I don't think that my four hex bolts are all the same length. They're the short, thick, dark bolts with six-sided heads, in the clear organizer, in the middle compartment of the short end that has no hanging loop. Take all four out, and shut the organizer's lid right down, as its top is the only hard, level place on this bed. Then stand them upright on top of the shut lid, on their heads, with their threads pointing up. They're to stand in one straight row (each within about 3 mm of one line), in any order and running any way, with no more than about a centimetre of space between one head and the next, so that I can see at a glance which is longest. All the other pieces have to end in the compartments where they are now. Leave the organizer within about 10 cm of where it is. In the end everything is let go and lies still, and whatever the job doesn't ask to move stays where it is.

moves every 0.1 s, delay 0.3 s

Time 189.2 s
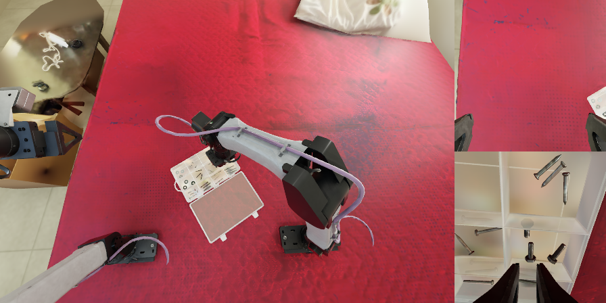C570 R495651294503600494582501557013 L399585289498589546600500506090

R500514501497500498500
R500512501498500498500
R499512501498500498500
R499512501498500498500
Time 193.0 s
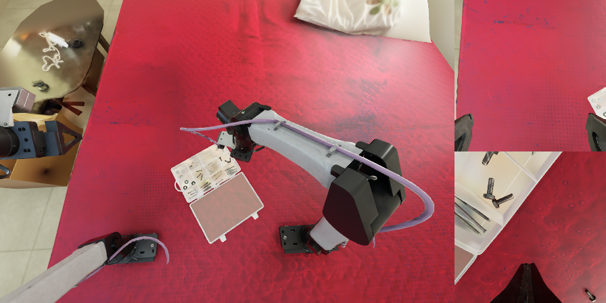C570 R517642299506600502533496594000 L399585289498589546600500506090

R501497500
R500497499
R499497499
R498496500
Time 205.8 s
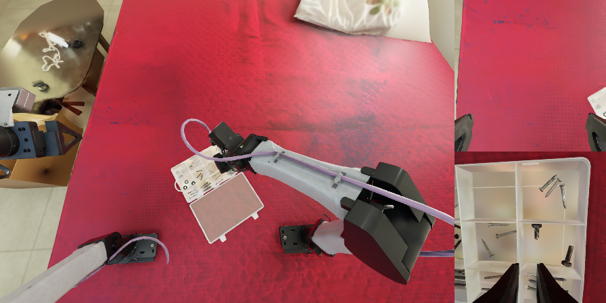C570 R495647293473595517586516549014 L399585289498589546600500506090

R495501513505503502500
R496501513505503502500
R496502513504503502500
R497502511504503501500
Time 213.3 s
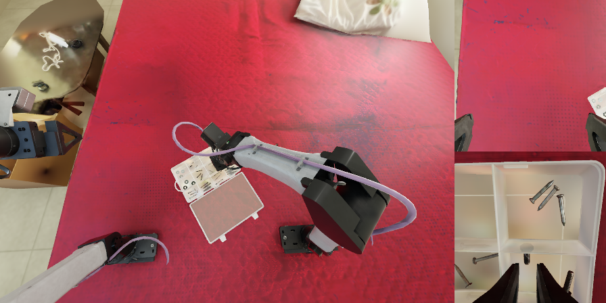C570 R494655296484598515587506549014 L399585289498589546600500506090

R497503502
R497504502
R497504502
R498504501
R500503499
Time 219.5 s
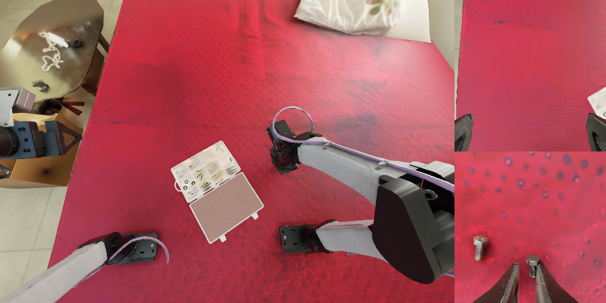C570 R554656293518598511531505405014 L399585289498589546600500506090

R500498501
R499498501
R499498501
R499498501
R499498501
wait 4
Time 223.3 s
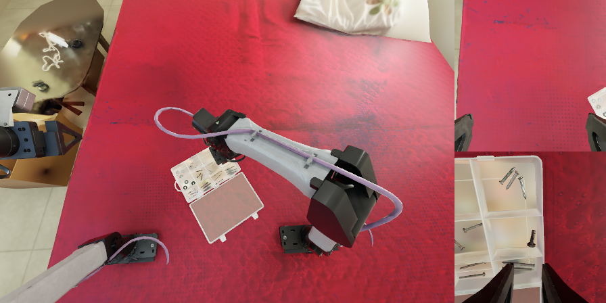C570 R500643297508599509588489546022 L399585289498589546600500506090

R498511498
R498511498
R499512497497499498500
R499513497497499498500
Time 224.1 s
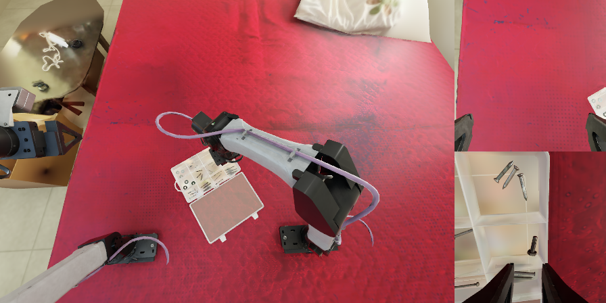C570 R500647297511599506587488547022 L399585289498589546600500506090

R497500499
R498500499
hold
hold
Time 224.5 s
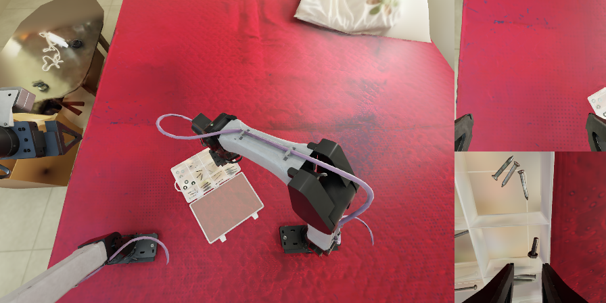C570 R500648296511599505587488548022 L399585289498589546600500506090

hold
R499503501
R499507501500500499500
R500511501499500498500
R501516501497500497500
R502516501497501497500
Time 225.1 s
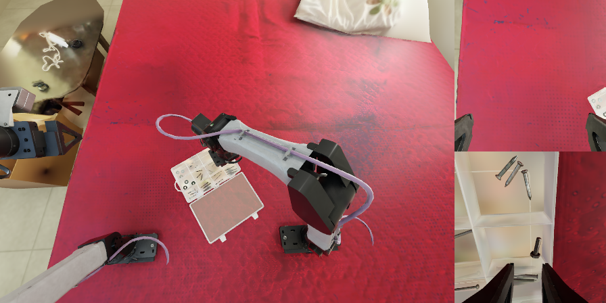C570 R500648296510599505587488548022 L399585289498589546600500506090

R502513501498501497500
R503510501498501498500
R503508501499501498500
R503508501
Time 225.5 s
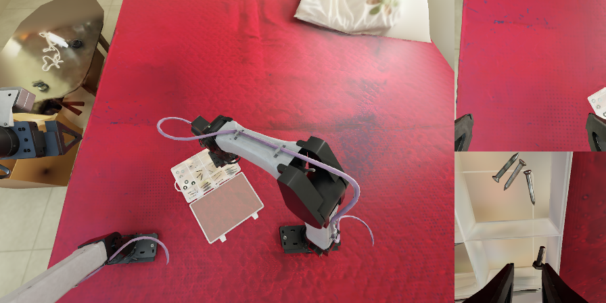C570 R500653296514599502587487548022 L399585289498589546600500506090

R503508501499501498500
R503506501
R503505501
R503503501
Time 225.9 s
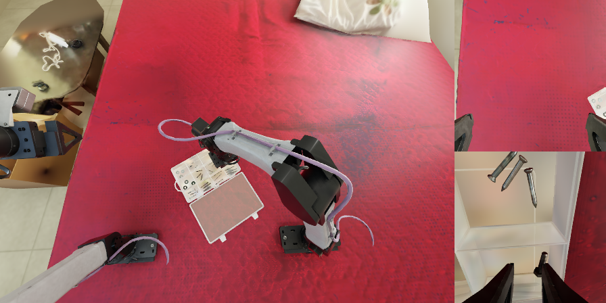C570 R500655296515599501586487549022 L399585289498589546600500506090

R503503501
R503502501
R503502501
R503502501
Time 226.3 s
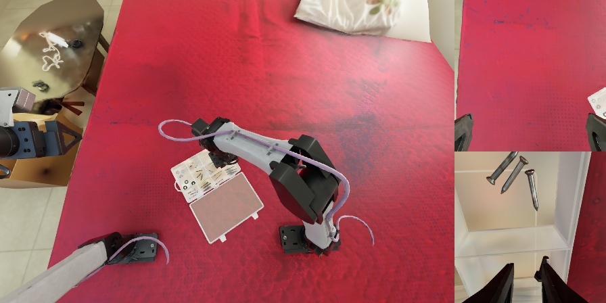C570 R500655296515599501586486549022 L399585289498589546600500506090

R503502500
R502502500
R502502500
R502502500
R502501500
R502501500
R502501499
R502501500
R502501499
R501501500
R502501500
R501501500
R501500500
R501498500
R502498501
R503498501501501500500
R503498501
R503498501
R503498501
R503498501
R502498501
R503499501
R503500501
R503501500500500499500
R503502500
R503502500
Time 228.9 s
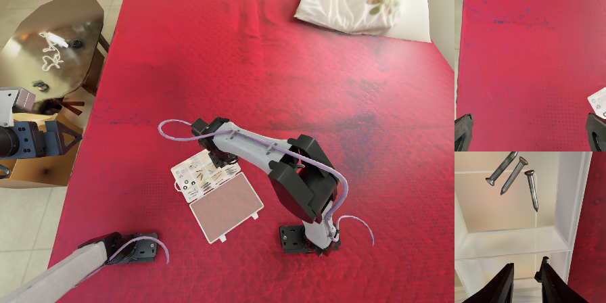C570 R500655296515599501587486548022 L399585289498589546600500506090

R503502500
R503502500
R503502500
R503502500
R503502500
R502502500
R502502500
R502502500
R502502500
R502502500
R502502500
R501502499
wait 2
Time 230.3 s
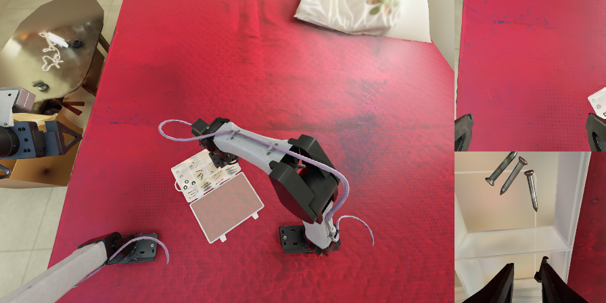C570 R500655296516599501586486548022 L399585289498589546600500506090

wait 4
R500501499499500500496
R499501499
R498501498499500500493
R497501497499500501495
R496501497498500501493
R495501496498500502495
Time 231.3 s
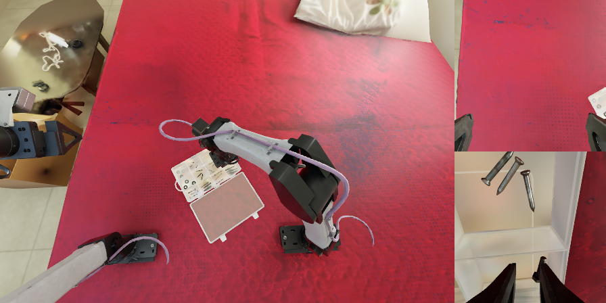C570 R501655296517598502586484548015 L399585289498589546600500506090

R493501495498500502500
R492501494497500502500
R492501494497500502500
R492501494497500503500
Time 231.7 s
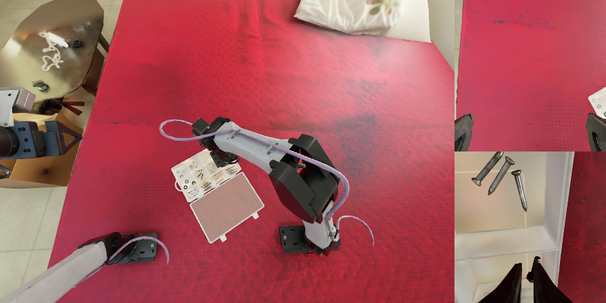C570 R502655297518598502586483548009 L399585289498589546600500506090

R492501494498500503500
R492501494498500503500
R492501494498500503500
R492501494498500503500
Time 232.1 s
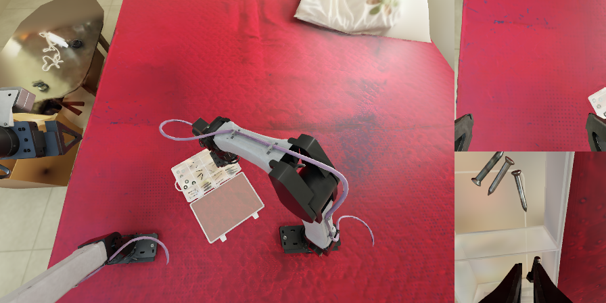C570 R502655297519598502586483548009 L399585289498589546600500506090

R492501494498500503500
R492501494498500503500
R492501494498500503500
R492501494498500503500
R492501494498500503500
R492501494498500503500
R492501494498500503500
R492501494498500503500
R492501494498500503500
R492500494498500503500
R492500494498500503500
R492500494498500503500
R492500494498500503500
R492499494498500503500
R492499494498500503500
R492499494498500503500
R492499494498500503500
R492499494498500503500
R492499494498500503500
R492499494498500503500
R492499494498500503500
R492499494498500503500
R492499494498500503500
R492499494498500503500
R492499494498500503500
R492499494498500503500
R492499494498500503500
R492499494498500503500
R492499494498500503500
R492499494498500503500
R492498494498500503500
R492498494498500503500
R492498494498500503500
R492498494498500503500
R492498494498500503500
R492498494498500503500
R492498494498500503500
R492498494498500503500
R492498494498500503500
R492498494498500503500
R492498494498500503500
R492498494498500503500
R492498494498500503500
R492498494498500503500
R492498494498500503500
R492498494498500503500
R492498494498500503500
R491498494498500503500
R489499493498499504500
R488499493498499504500
R487499492498499504500
R486500492498499505500
R485500492498499505500
R485500493498499505500
R486500493498499505500
R486499493498499505500
R485499493498499505500
R485499493498499505500
R485499493498499506500
R485499493498499506500
R485499493498499505500
R485499493498499505500
R485499493498499506500
R485499493498499506500
R485499493498499505500
R485499493498499505500
R485499493498499506500
R485499493498499506500
R485499493498499505500
R485499493498499505500
R485499493498499506500
R485498493498499506500
R485498493498499506500
R485498493498499506500
R485498493498499506500
R485497493498499506500
R485497493499499506500
R485497493499499506500
R485497493499499506500
R485496493499499506500
R485496493499499506500
R485496493499499506500
R485495493499499506500
R485495493499499506500
R485495493499499506500
R485495493499499506500
R485495493499499506500
R485495493499499506500
R485495493499499506500
R485495493499499506500
R485495493499499506500
R485495493499499506500
R485495493499499506500
R485495493499499506500
R485495493499499506500
R485495493499499506500
R485495493499499506500
R484495493499499506500
R484494493499499507500
R484494494499499507500
R484494494499499507500
R484493494499499507500
R484493494499499507500
R484492494499499507500
R484492494500499507500
R484491494500499507500
R484491494500499507500
R484491494500499507500
R484491494500499507500
R484491494500499507500
R484491494500499507500
R484491494500499507500
R483491494500499507500
R484491494500499507500
R484491494500499507500
R484491494500499507500
R484491494500499507500
R484491494500499507500
R484491494500499507500
R484491494500499507500
R484491494500499507500
R484490494500499507500
R484489495500499507500
R484489495500499507500
R484488495500499507500
R484488495499499507500
R484487495499499507500
R484487495500499507500
R484487495499499507500
R484487495499499507500
R484487495499499507500
R485487496500499506500
R486488496500499506500
R487489498501499505500
R492489502502500504500
R497490506503501503500
R499491507503501502500
R500493506503501501500
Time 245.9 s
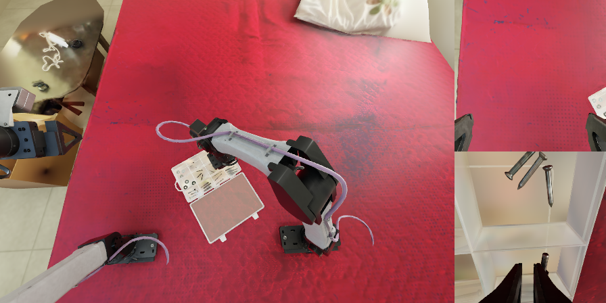C570 R498655294514599499586488550009 L399585289498589546600500506090

R501497505
R502500503
R502501503
R502501502
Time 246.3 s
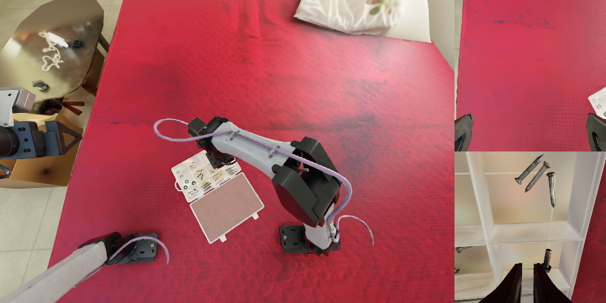C570 R497652295512599501586489549009 L399585289498589546600500506090

R502501502
R501501502
hold
hold
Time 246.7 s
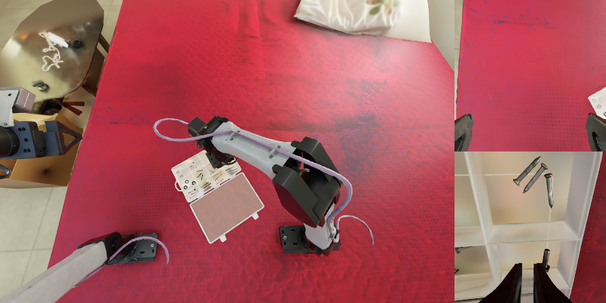C570 R497652295513599501586488549009 L399585289498589546600500506090

R504500499497501501505
R507499497493502502505
R509499501493503502500
R509498503495503502500
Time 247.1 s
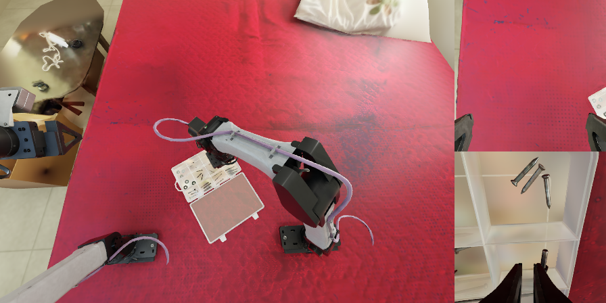C570 R498652295513599502586488549010 L399585289498589546600500506090

R505498501496501501500
R500499498497499501500
R498499496497498501500
R498499495497498501500
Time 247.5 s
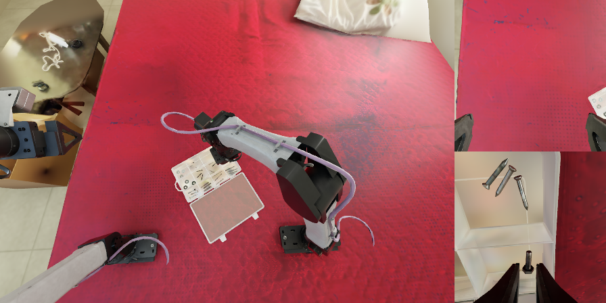C570 R501652298512599498589490544013 L399585289498589546600500506090

R498499495497498501500
R498499495497498501500
R498500496
R499500497
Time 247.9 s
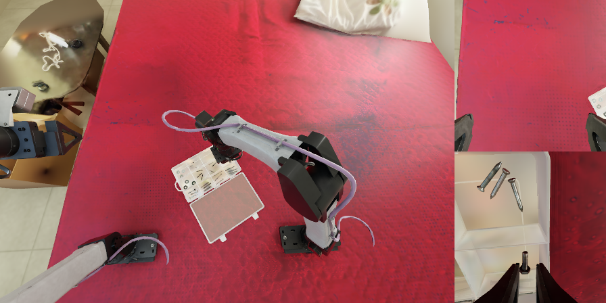C570 R501652297511599497589491544013 L399585289498589546600500506090

R500501498
hold
hold
hold
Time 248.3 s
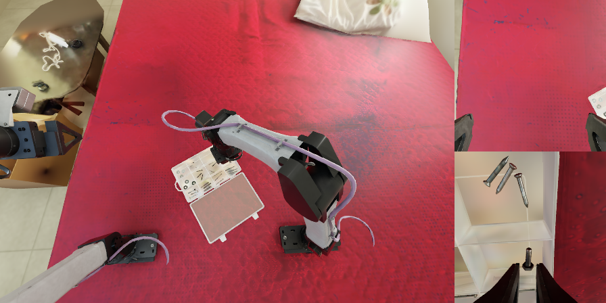C570 R501651297511599496589492545013 L399585289498589546600500506090

R500505500
R500508500499500498500
R500512499498500498500
R501516499498500497500
R503519498497501496500
R503522498496501495500
R503519499497501496500
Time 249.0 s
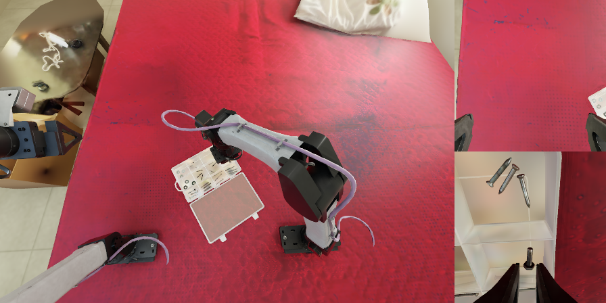C570 R500651297510599496589493546013 L399585289498589546600500506090

R503516499497501497500
R503512498498501497500
R503512498498500497500
R502512498498500497500
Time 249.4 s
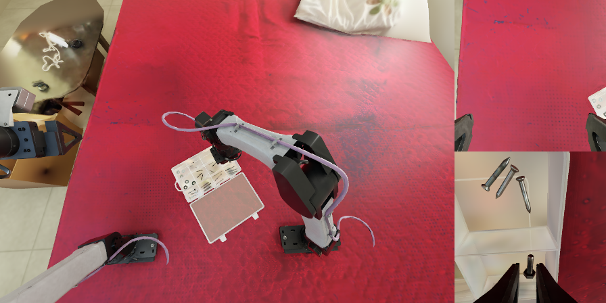C570 R500654297512599494589492546013 L399585289498589546600500506090

R503512498498501497500
R503510498
R503507499
R502503499
R501502500
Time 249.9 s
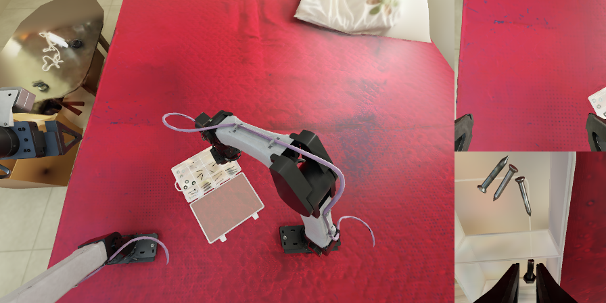C570 R501656297513599493588491546013 L399585289498589546600500506090

hold
hold
hold
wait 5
R501501500500499500487
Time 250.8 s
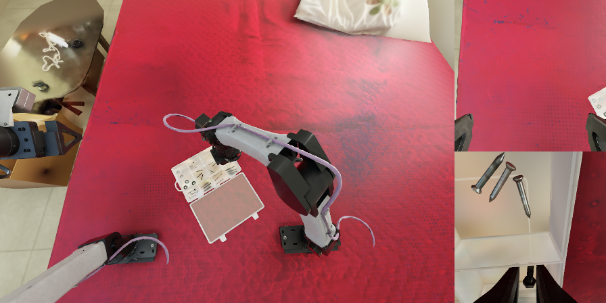C570 R501656296514599492589491545013 L399585289498589546600500506090

R501501500500499500487
hold
hold
hold
hold
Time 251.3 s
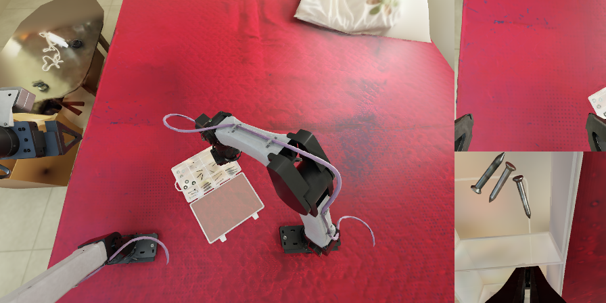C570 R501656296514599492589491545004 L399585289498589546600500506090

R499497501501500501497
R498493502502500502497
R497484503504500504497
R495476504506499505497
R496461506509493508497
R496447508512487510497
R502438511514475510497
R507438514516465508497
R522456510515457502497
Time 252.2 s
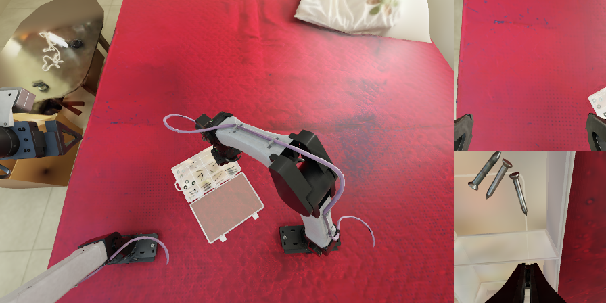C570 R502653297513599496587491549004 L399585289498589546600500506090

R534473508513453496497
R543483505512451492497
R544484506513449492497
R542482504515447493497
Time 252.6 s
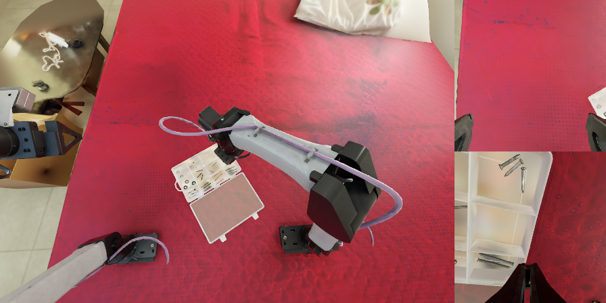C570 R508642297510599510564486576004 L399585289498589546600500506090

R540480503515445495497
R538481499515443497497
R538484495514441498497
R541488489513450500497
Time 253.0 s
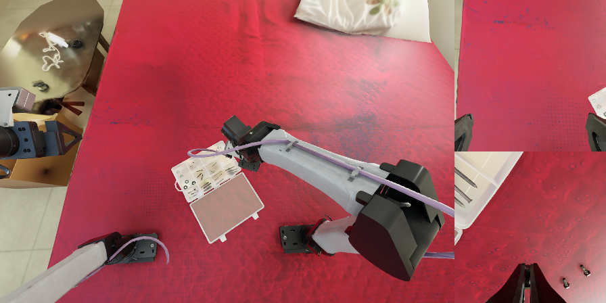C570 R526642293514597521519477595004 L399585289498589546600500506090

R543491486513460502497
R541501489506479502497
R539512492500494501497
R519522500491498499497
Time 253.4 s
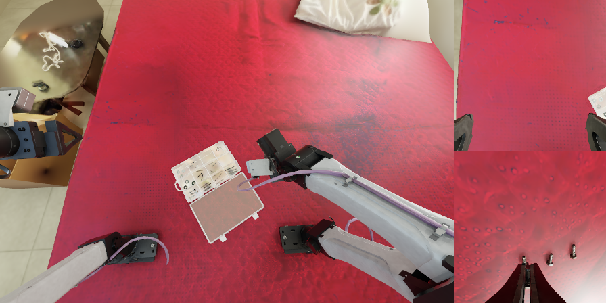C570 R546642286506595531476471593004 L399585289498589546600500506090

R504528502486498499497
R493524505487496500497
R489512510493497502497
R488502514499498504497
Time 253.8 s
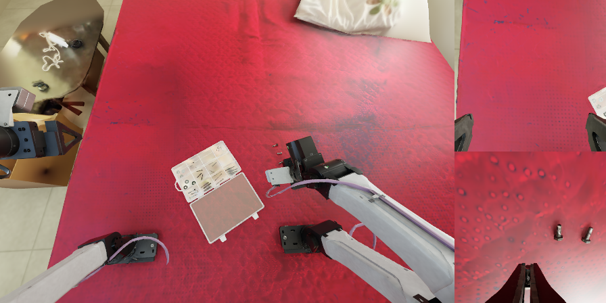C570 R558651281511597520473484595004 L399585289498589546600500506090

R489500514500499504497
R490497510500499504497
R490495509502499505497
R491495507502499505514
